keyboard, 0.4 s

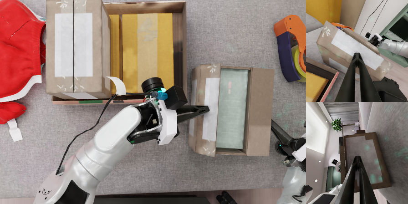R 270 760 -20, -66 11 75, 3 99 -11, 0. L 117 690 -3, 92 36 14, 29 -40 -87, 0. Camera 846, 2 100 2, 100 -2 0

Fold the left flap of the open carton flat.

R> a11 r39 s2 k2 e1 l3 L> d18 f20 j3
